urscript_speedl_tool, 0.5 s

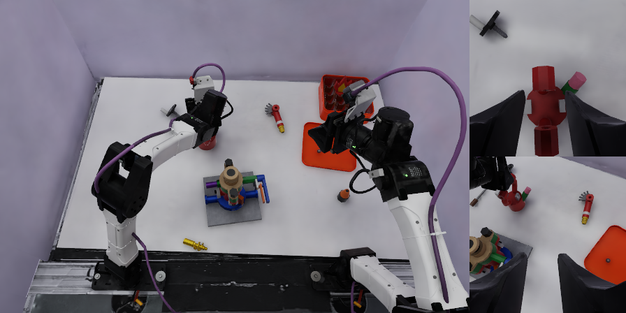R 206 627 451, -53 32 78, 84 14 52, 31. L -99 826 642, -18 53 83, 98 0 21, 41. Camera 965, 0 86 51, 100 0 0

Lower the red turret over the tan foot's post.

speedl(in_tool([0.000, 0.000, 0.000, 0.00, 0.00, 0.00]), a=5) # right
rq_move(164) # right
speedl(in_tool([-0.001, -0.001, 0.001, 0.01, 0.00, 0.00]), a=5) # left
rq_move(134) # left
